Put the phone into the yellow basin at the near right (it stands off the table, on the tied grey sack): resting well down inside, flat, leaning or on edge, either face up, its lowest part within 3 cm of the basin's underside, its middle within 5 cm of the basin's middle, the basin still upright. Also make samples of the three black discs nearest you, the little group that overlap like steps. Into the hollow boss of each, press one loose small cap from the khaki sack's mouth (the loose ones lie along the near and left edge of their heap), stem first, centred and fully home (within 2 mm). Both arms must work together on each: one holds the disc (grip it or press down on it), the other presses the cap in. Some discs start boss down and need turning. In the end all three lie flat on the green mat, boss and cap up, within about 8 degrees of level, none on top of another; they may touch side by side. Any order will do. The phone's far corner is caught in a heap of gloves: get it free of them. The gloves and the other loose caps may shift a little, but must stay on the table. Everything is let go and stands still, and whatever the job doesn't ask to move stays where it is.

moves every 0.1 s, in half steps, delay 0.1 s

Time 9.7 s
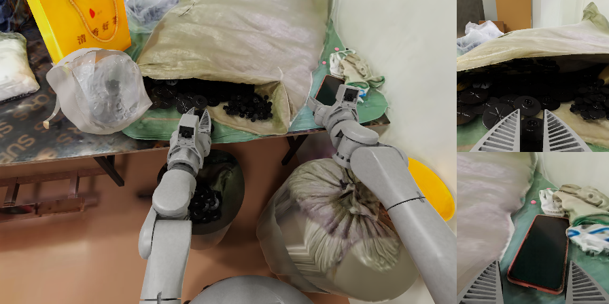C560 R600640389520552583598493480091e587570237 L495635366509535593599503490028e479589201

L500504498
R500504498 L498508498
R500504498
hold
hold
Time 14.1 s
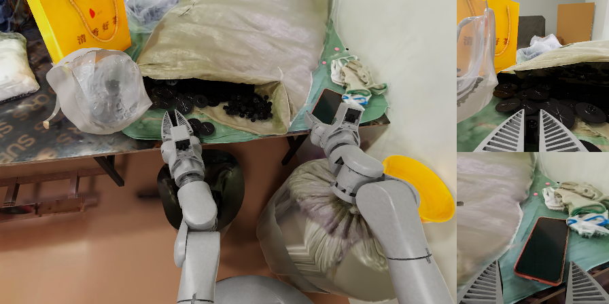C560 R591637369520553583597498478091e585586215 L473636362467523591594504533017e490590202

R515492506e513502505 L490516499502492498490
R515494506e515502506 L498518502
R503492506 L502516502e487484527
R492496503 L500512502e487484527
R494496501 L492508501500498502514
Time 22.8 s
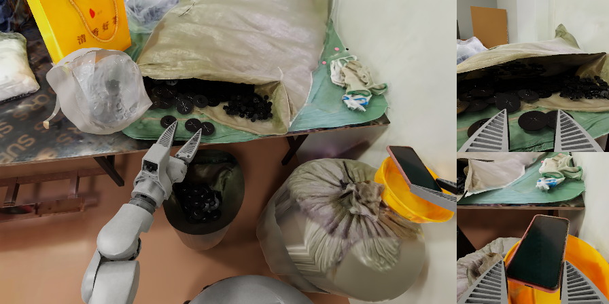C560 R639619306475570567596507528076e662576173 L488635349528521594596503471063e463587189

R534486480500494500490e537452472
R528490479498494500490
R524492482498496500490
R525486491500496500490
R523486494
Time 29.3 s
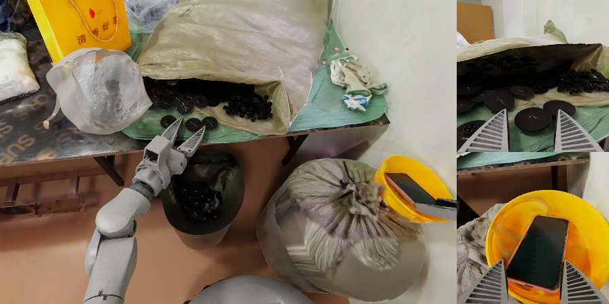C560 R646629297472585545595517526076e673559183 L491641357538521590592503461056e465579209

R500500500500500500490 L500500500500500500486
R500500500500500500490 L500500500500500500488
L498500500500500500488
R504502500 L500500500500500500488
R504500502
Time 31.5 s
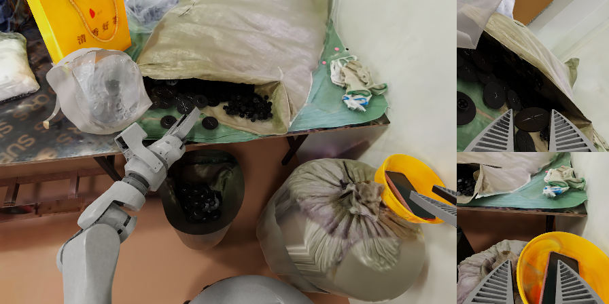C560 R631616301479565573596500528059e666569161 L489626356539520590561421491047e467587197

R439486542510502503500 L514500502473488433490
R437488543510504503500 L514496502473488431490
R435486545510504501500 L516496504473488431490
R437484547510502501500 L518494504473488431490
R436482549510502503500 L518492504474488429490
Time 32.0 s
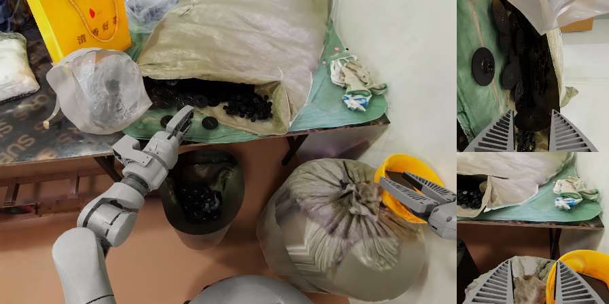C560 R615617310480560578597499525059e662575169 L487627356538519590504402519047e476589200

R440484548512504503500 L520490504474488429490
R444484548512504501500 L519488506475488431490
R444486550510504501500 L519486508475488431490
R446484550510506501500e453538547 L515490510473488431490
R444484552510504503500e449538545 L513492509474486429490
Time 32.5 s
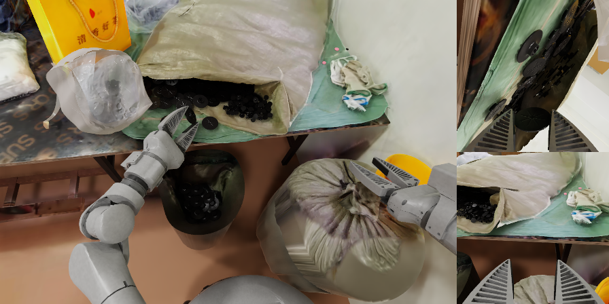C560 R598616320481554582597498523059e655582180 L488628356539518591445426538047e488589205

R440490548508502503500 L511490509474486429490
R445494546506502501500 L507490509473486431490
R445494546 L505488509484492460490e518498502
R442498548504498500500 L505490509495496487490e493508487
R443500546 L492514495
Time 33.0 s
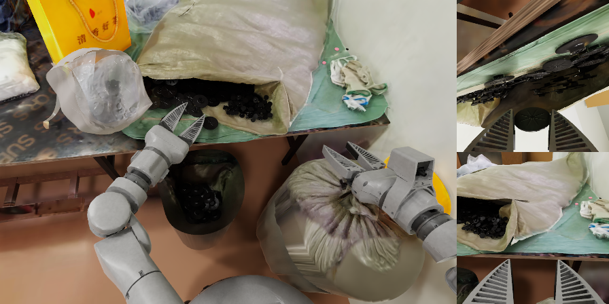C560 R583617330481550585597499522059e643589190 L490626357539516591415467542047e498587209

R443500546 L491514493
R441498546502498500500 L494502499
R441500544 L496500502e477508487
R441502544502498500500 Le472510483
R439502544502498500500 L491518491
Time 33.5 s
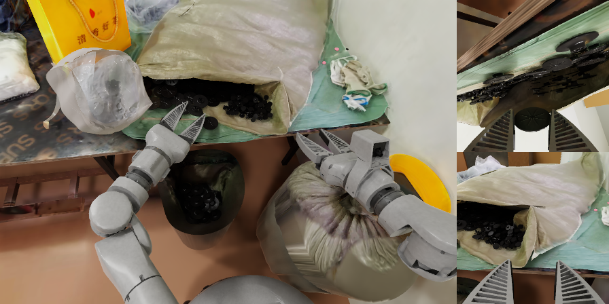C560 R567619339479549585597498525059e632592201 L490626357538516591415468541047e496588206

R439500544 L498504498
R437500543504498502500 L508496501
R435500543504496502500 L508494503e471506485
R439502542 Le466508482
R440506538502498500491e438496530 L489518491
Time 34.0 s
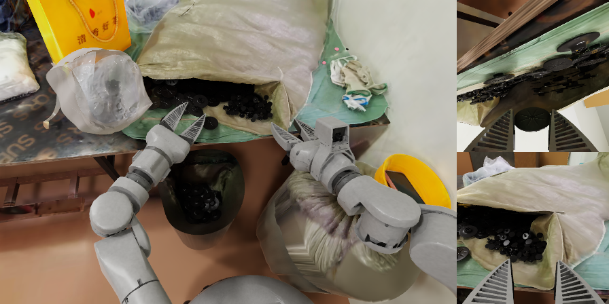C560 R552621348477548585596498527059e620592210 L490626357538516591415468541047e493589204

R434510533502500500491e433496525 L500504498
R437514523500500502495 L508496503
R439514526 L508496503e467504486
R439518528 Le464504484
R443516522 L489516491
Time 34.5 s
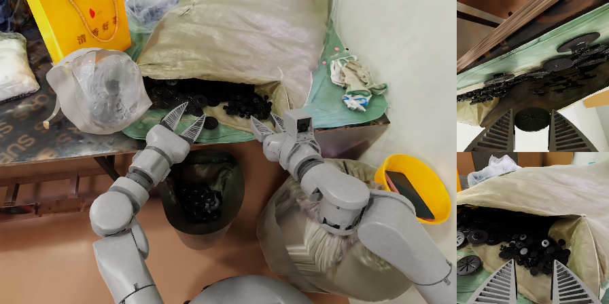C560 R537626355477547585596498528049e607590216 L490626357538516591415468541047e490590202

R449512523
R451514523 L512498501
R455512521 L510498501e469500491
R470506515 Le465500490
R480506516 L489512495
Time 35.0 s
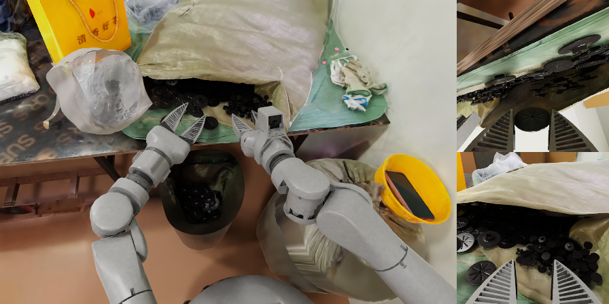C560 R526630360476547585596499528049e597587220 L490627357538516591415468541047e486591200

R484508516
R486508517 L508498501
R491504513 L508498501
R495504511 Le476498495
R497504512 Le474498495
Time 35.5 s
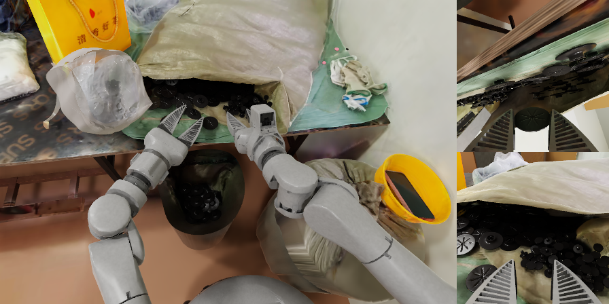C560 R523633363476547585596499528049e593584222 L490627357538517591415468541047e484591199

R497504512 L490508497
R497504510
R495504510 L506498501
R495504510 L506498501
R497500508
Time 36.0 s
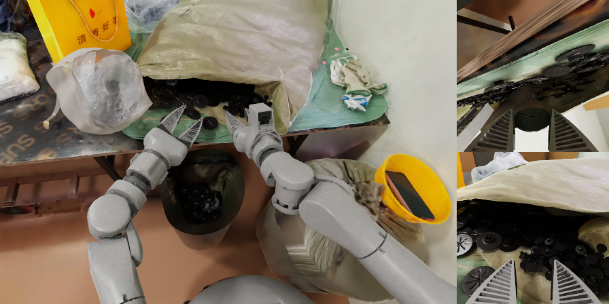C560 R522634365476547585596499527049e591583223 L489627357538517591415468541047e481591199

R500498504
Le488498499
Le488498499
L494504497
hold
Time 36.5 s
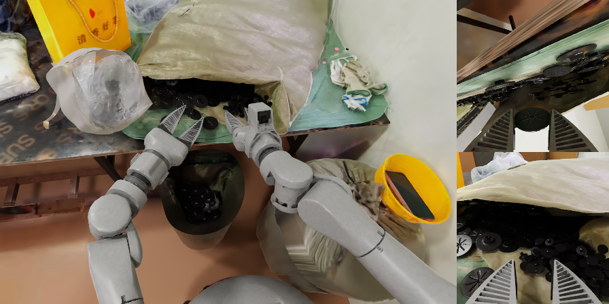C560 R522634366476547585596499527049e590582224 L489628357538517591415469541047e480591198

hold
hold
hold
hold
hold
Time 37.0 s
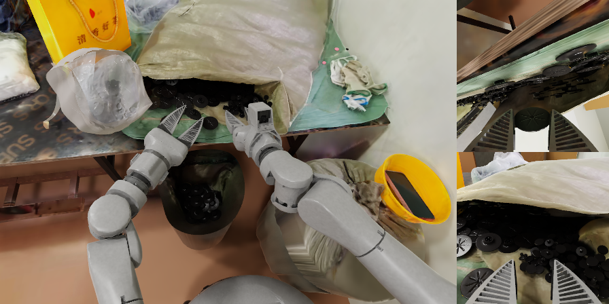C560 R522634366476547585596499528049e590582224 L489628357538517591415468541047e480591198

R498502504500502500471
R495504508500502500471
R493504509500504500487
R495500508
R495500506
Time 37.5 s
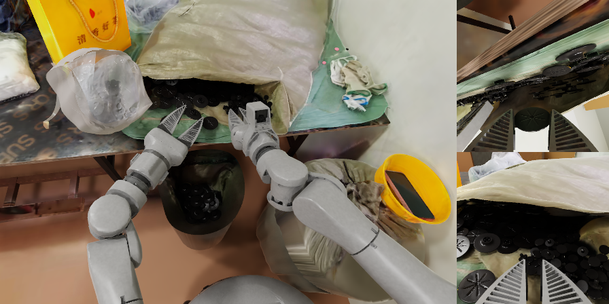C560 R521635367478547585597499526019e588581224 L489628357538517591415469541047e480591198

R497502508500504500500
R495504510
R495500508
R497500508500504500500
R495502508
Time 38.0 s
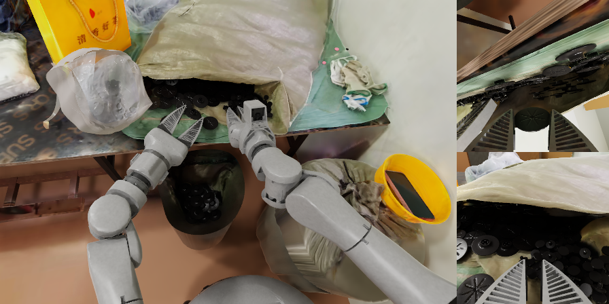C560 R520636369480547586597499524019e584579225 L489628357538517591415469541047e480591198

R493502509500506500500
R497500508
R498500504
R502506502
R502508500
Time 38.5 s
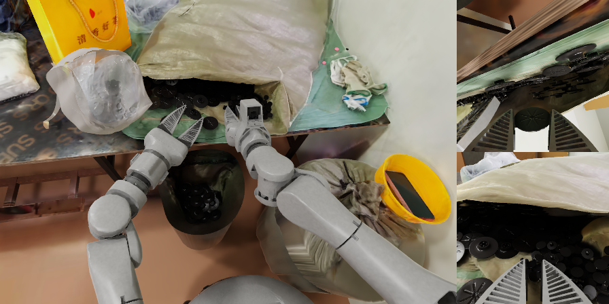C560 R520637370482547586598498521019e580576226 L489628357538517591415469541047e480591198

R500508500
R498506500
R498506500
R498504498
R500504498
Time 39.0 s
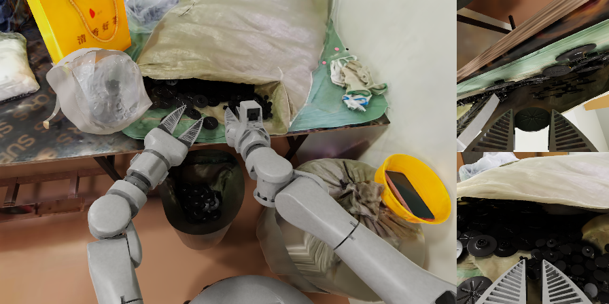C560 R520638371482547586598498521019e579575226 L489628357538517591415469541047e480591198

R500504498
R500504498
R500504498
R500504498
R500504498
hold
R500502498498500500489
R500502498498500500489
R500502498498500500494
hold
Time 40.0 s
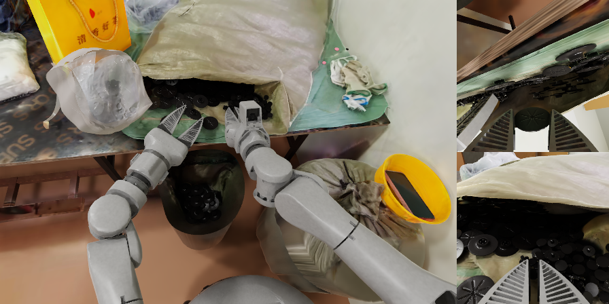C560 R519638370482547586598498521011e579575226 L489628357538517591415469541047e480591198

L514504500501500494490
L528506497501500490490
R502494498 L539510496501502490490
R502488496 L539510494501502490490
R503480492 L539510494499500488490
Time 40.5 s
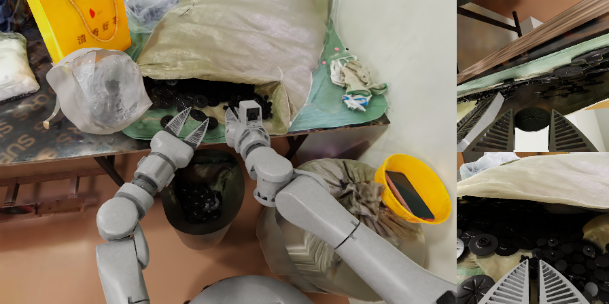C560 R519638370482548586598498521011e580576226 L494629356539514591413473541047e482591198

R505476489 L541510494499500488490
R508472483 L539512494499500488490
R512472481 L537512494501500488490
R508472485493490511500 L539510494501500490490
R503470488484480518500 L539510494499500490490
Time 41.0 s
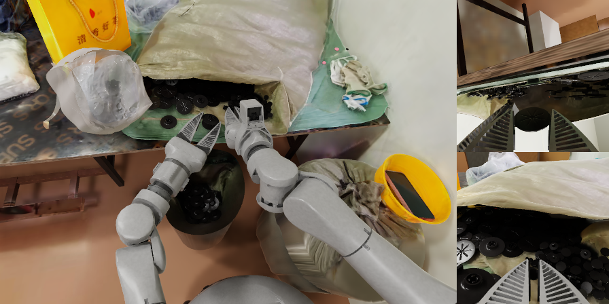C560 R518632365480549585597499524011e586580225 L503631355540511591411482541047e485592198

R509466493482478520500 L525504497501502492490
R507462495484478520500 L512502497e496498502
R506458499484476520500
R506456499484476520500 L500496502
R506456501484478520500
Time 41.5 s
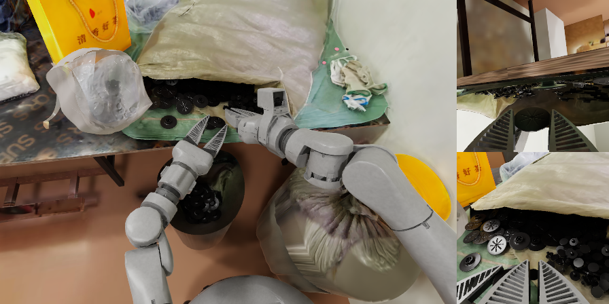C560 R515626359453556568588521543011e598579230 L507633354541509591410486542047e486592198

R504462502484478520500
R497474506491488513500
R495480511497498506500
R487488507
R487490505
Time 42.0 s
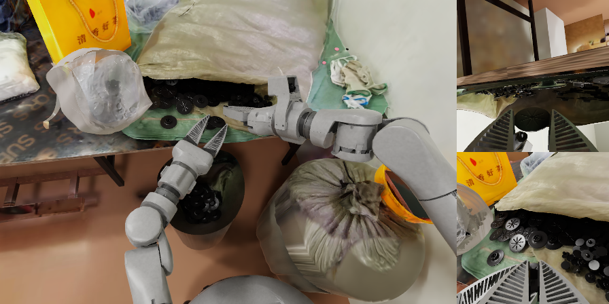C560 R513622357439557555578534552011e602574237 L507632354541509591410485542047e486592198

R487492505
R489494507
R493496507
R493496507
R491498505
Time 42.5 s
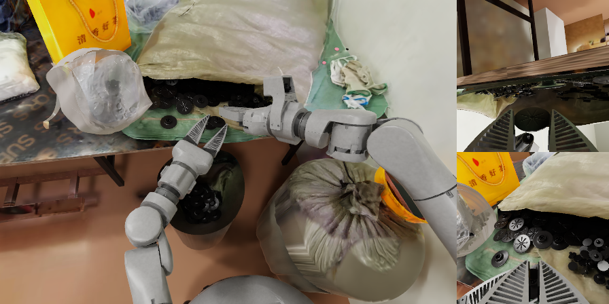C560 R510622356438557554578536551011e600574237 L507632354541509591410485542047e486592198

R491500505
R495500506
R499498506
R501496506
R501496506
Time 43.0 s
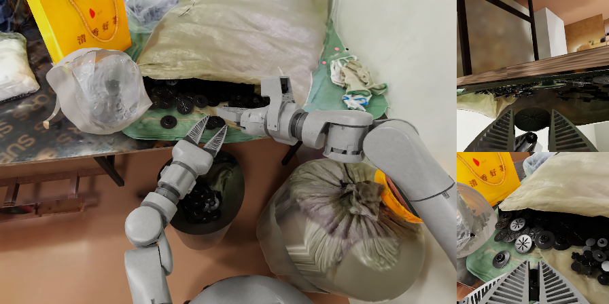C560 R509623356438556555578536551011e599574237 L507632354541509591410485542047e486592198

R500496504
hold
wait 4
R500504500498500504500
R500508498495502508500
R500510496495502506500
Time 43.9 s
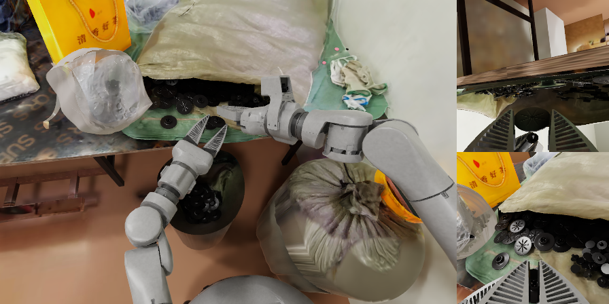C560 R509623357438556555578536551011e599574237 L507632354541509591410485542047e486592198

R498508496495500506500
R500506498
R502506498
R500506498
R500508498
